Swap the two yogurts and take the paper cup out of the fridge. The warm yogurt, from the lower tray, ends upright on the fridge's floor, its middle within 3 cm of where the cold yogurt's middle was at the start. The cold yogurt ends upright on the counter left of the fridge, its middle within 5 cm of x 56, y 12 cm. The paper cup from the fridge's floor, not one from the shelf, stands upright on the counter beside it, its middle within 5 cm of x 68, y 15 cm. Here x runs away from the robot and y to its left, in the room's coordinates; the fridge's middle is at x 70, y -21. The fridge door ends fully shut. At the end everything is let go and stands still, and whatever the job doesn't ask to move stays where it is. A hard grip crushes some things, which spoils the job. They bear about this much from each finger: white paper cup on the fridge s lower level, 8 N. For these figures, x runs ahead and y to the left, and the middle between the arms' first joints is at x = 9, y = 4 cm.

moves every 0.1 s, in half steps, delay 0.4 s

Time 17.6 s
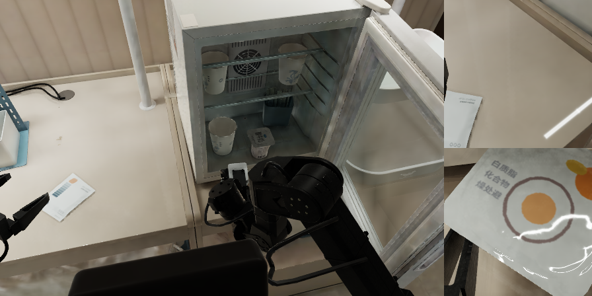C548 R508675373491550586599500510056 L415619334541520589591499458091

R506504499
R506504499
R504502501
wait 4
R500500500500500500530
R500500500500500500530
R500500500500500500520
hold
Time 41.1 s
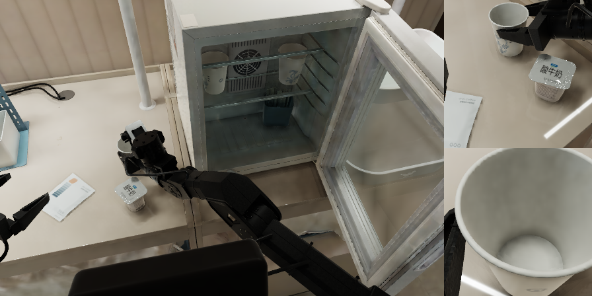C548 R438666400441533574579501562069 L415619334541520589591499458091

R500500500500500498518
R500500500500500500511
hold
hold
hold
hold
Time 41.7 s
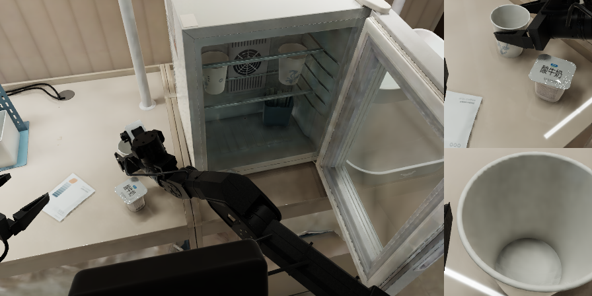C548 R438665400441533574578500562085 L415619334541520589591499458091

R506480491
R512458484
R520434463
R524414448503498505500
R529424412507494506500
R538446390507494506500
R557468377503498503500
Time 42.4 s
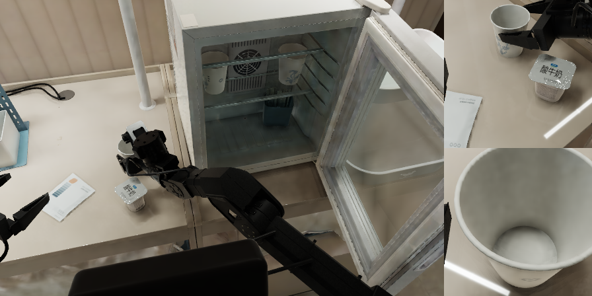C548 R440663398442535574578499562087 L415619334541520589591499458091

R574480377502504500500
R595490392500512500500
R607492402500518502500
R619508423498528500500
R625520435498532498500
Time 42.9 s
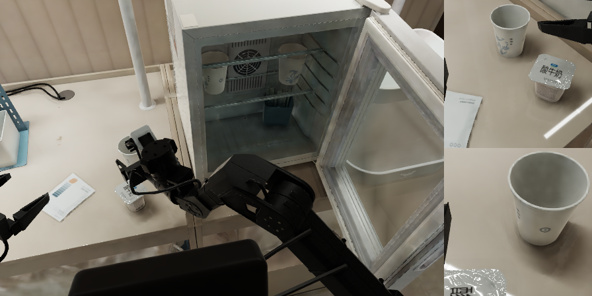C548 R450648377439528575578499563087 L415619334541520589591499458091

R628530458498540500500
R632540475498546500500
R626546493498546498500
R618548501498546498500
R591542505498536498500
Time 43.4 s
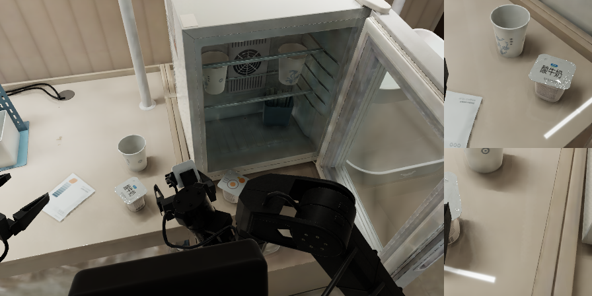C548 R474648359455527585589500546087 L415619334541520589591499458091

R568532507498528498500
R534514503500514502500
R512504501
R504502501
hold
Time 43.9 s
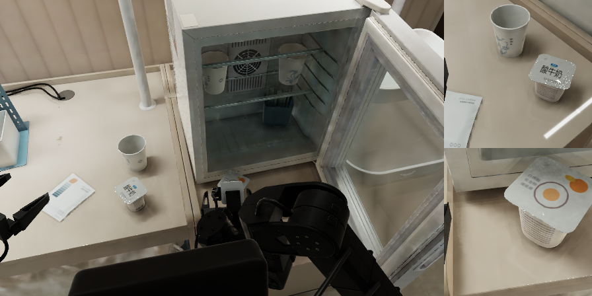C548 R504658358493527596600500507087 L415619334541520589591499458091

hold
hold
hold
R502522511496500499500
R500544520494500501500
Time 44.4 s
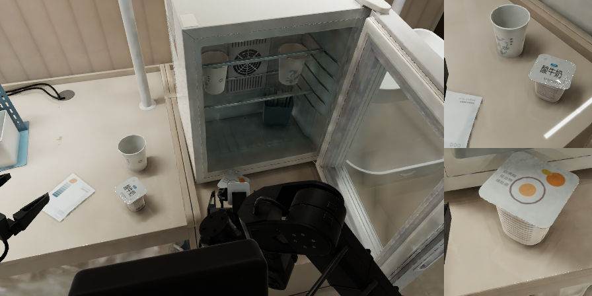C548 R507659358497527596600500503087 L415619334541520589591499458091

R503566535492502498494
R499574543490502500494
R500558547494502501490
R500536549498502500493
R498522547500500500491
R497516544502500500494
R498508526502500500484
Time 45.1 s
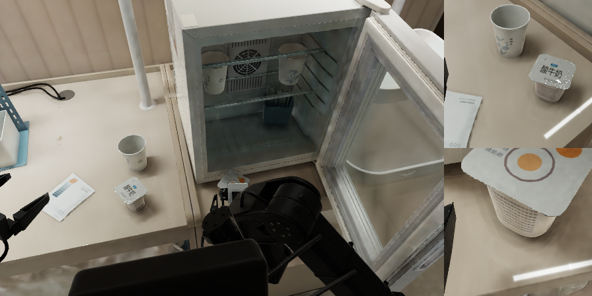C548 R508672365497534594600500503080 L415619334541520589591499458091

R498502510500500500484
R498496502500500498484
R496496501502500498484
R496498501500500498484
R498496502500500500484
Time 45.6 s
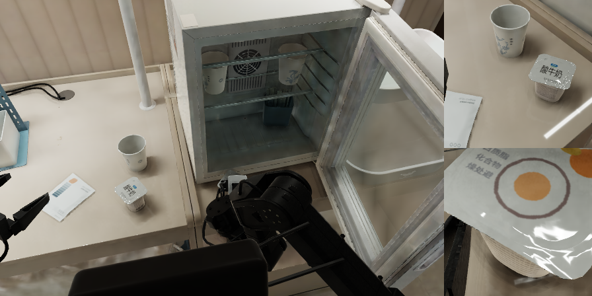C548 R508677373498534594600501502060 L415619334541520589591499458091

R498496502500498500492
R498498500500500500492
R498498500500500500492
hold
hold
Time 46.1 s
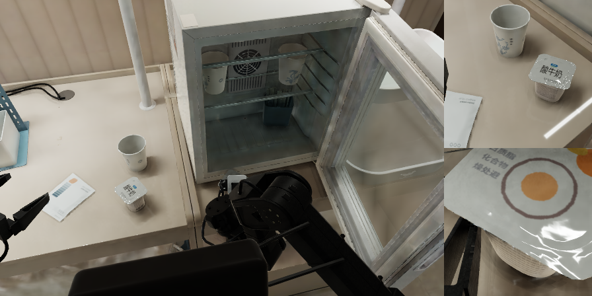C548 R508677373498534594600500502054 L415619334541520589591499458091

hold
R500476498
R503452497
R504414499
R507392497
R519406516
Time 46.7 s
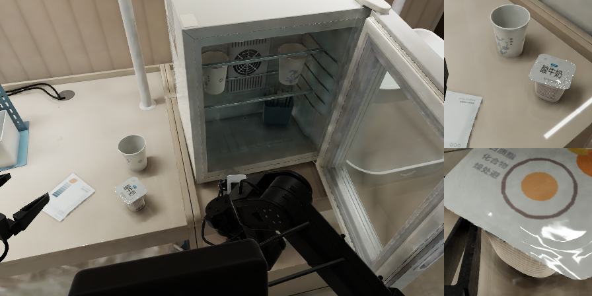C548 R508677373498535594600499502054 L415619334541520589591499458091

R530432533
R557474566
R571496587
R574504600
R567508596
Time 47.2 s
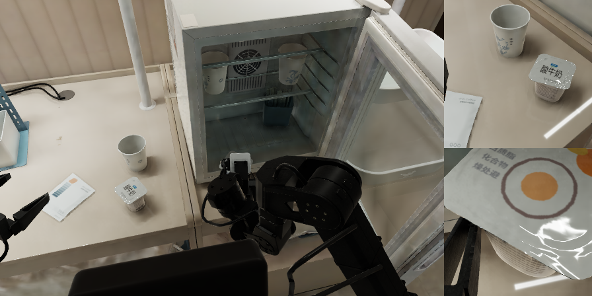C548 R509658374496534594600501503054 L415619334541520589591499458091

R540518580
R520524568
R502528539
R501530516
R501518504
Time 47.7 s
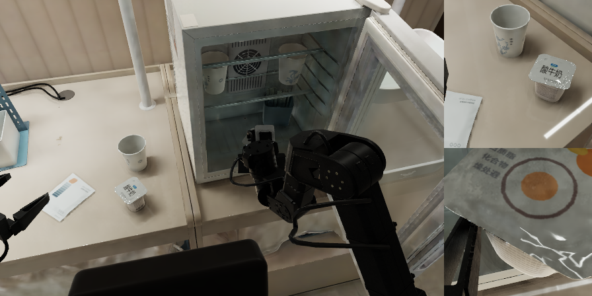C548 R523657392497535594600500504054 L415619334541520589591499458091

R501504504
R501498504
R501498504
hold
hold
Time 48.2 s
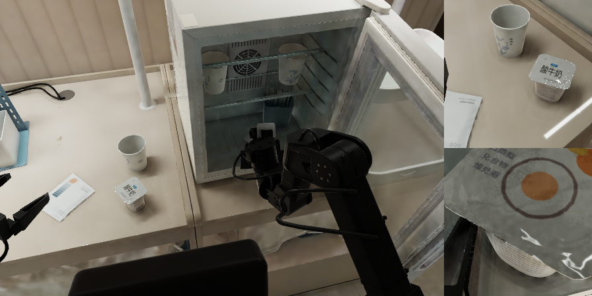C548 R525664400498535594600500502054 L415619334541520589591499458091

hold
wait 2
R500500500500500500532
R500500500500500500532
R500500498500500500521
R500504498
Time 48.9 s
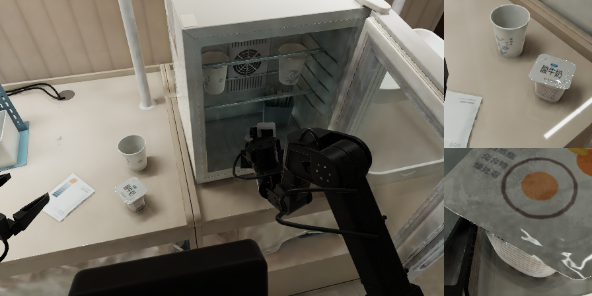C548 R525663401498535594600500502054 L415619334541520589591499458091

R500504498
hold
hold
R503494478
R501486459
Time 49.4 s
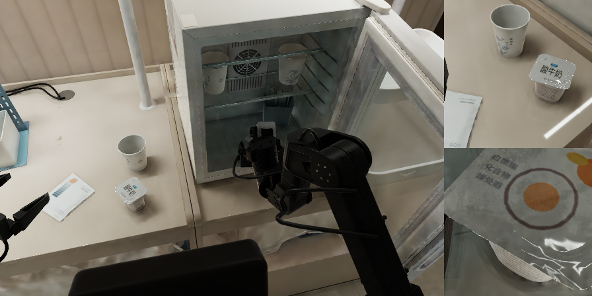C548 R525663401498534594600501502084 L415619334541520589591499458091

R500466434502498500500
R497448421
R499422428508500502500
R499404440510500502500
R497418456510498502500
R499438469508500502500
R499474484
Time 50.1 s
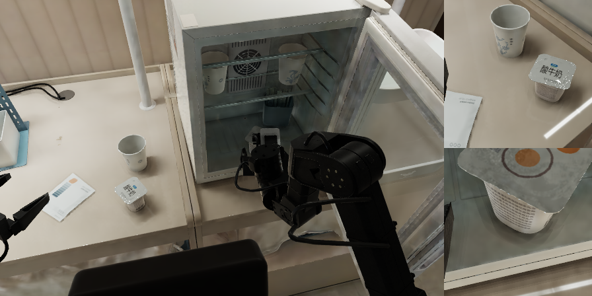C548 R526658391498534594600499503084 L415619334541520589591499458091

R498494491
hold
R498502498
hold
hold
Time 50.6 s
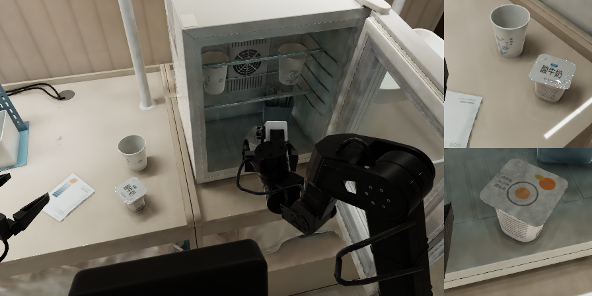C548 R526640382498526597600500502084 L415619334541520589591499458091

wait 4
R485478501498492500495
R472456504496484499495
R457406501498474502486
R448374495498468502489
R458350479500466502484
R469346465502466502489
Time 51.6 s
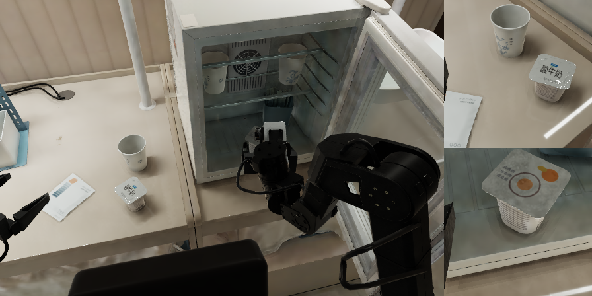C548 R524640381495530595600499506081 L415619334541520589591499458091

R485352446502468502484
R496358434500470502489
R512366419500470500485
R520372410502470502490
R539380406502476502486
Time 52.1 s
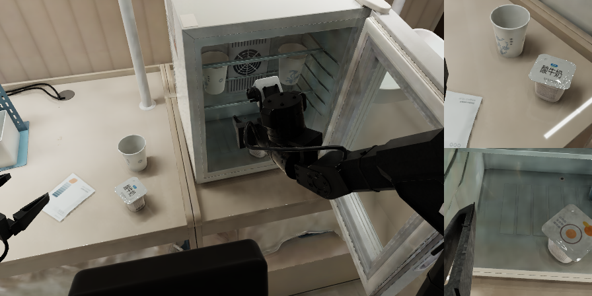C548 R514612375468534589594499534057 L415619334541520589591499458091

R552386409502482500490
R579394427498498500484
R599398442496510499488
R619412462493524496484
R633422474491534494489
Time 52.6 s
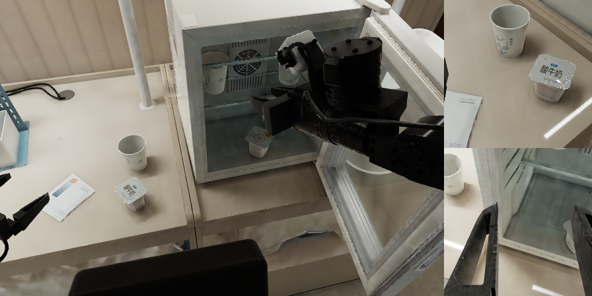C548 R518583354447536577583500556034 L415619334541520589591499458091

R643440484491546496490
R645458491491554496495
R649478504492560498495
R650490516494564501500
R654498509494568501500
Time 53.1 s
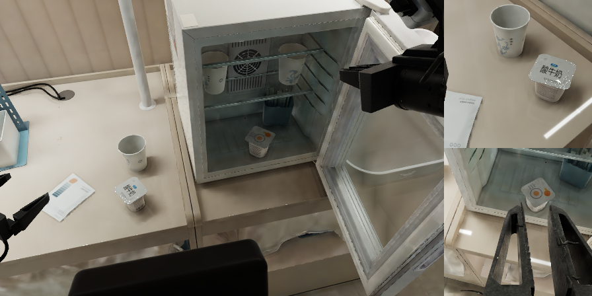C548 R545563341462543582591501542008 L415619334541520589591499458091

R651502500491570502500
R629510489491560502500
R608518484491548502500
R566550488482530506500
R536580494473516511500
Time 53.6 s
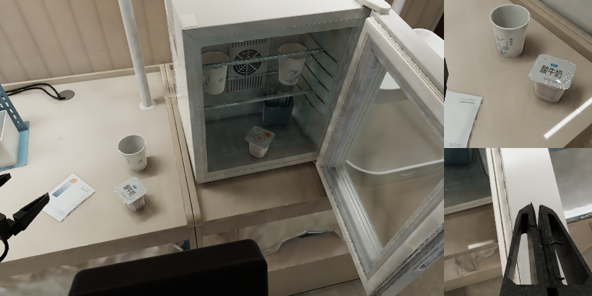C548 R581559342508550586600500491000 L415619334541520589591499458091

R498580500473500511500
R473566500479490510500
R439534499491474504500
R417512496498464502500
R406500492502458500500
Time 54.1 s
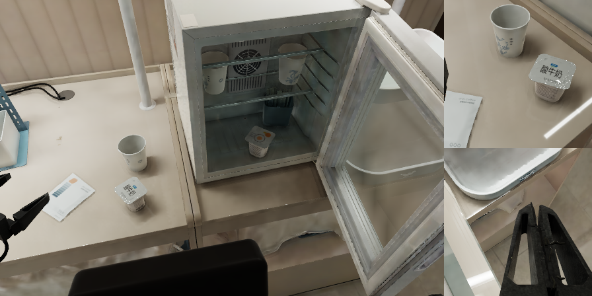C548 R599570339529562573593499464000 L415619334541520589591499458091

R403504485500456502500
R405508484502456500500
R407510484504456501500
R402516491510452502500
R397522496514450503500
